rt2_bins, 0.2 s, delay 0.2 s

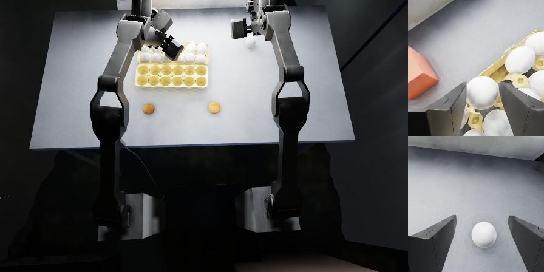R 637 -226 93, 63 7 -78, 12 -99 0, 59. L 603 83 84, 50 -38 -78, -68 -73 -7, 33. Camera -10 -16 841, 30 -2 -95, -5 -100 0

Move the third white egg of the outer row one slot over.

0 128 128 128 128 128 128 82 128 118 127 128 128 128 174
